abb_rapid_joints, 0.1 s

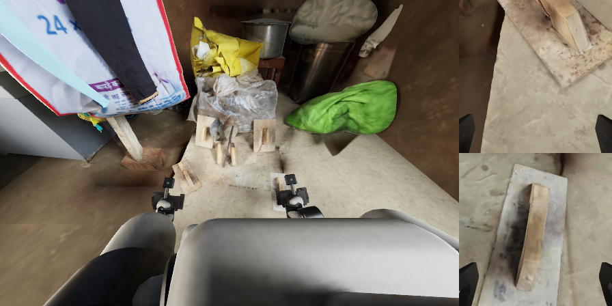R joints 44 26 0 -140 0 44 8, 395 -232 135, 74 -14 -66, 2 -97 23, 89. L joints 46 28 22 -135 10 39 -7, 381 342 124, 72 13 -68, 0 -98 -19, 89. Torso joints 21. Base. Camera 62 60 753, 70 0 -72, 0 -100 0
T_ROB_R: MoveAbsJ [44.1,25.7,0.4,-140.2,0.2,43.8,8.0], vmax, fine, tool0;
T_ROB_R: g_MoveTo 89.3;
T_ROB_L: MoveAbsJ [46.4,28.5,21.8,-135.4,9.7,39.1,-6.9], vmax, fine, tool0;
T_ROB_L: g_MoveTo 89.3;
Set_torso [21.2];
Set_base [0.0,0.0,0.0];

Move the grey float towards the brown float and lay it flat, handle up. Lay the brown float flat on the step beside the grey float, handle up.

Set_base [9.5,-2.8,-0.1];
